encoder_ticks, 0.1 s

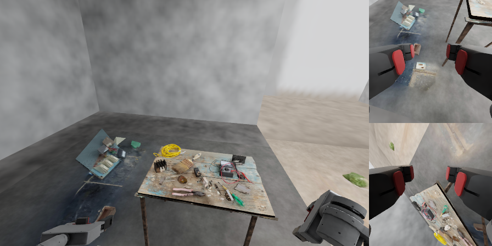R joints 132 -57 40 105 16 -102 4, 615 -583 125, 47 -36 -80, -48 66 -58, 106. L joints -82 -95 102 -102 20 50 -19, 702 437 -8, 74 4 -67, 2 -100 -3, 106. Torso joints 542. Base. Camera 121 1 824, 92 -2 -40, 0 -100 3
3547,1402,2500,3238,2227,888,2088,106,1111,972,3214,887,2279,2613,1828,106,542,0,0,2048

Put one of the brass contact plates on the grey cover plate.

3547,1403,2499,3238,2227,888,2088,106,1111,972,3214,887,2279,2613,1828,106,542,7,7,2060
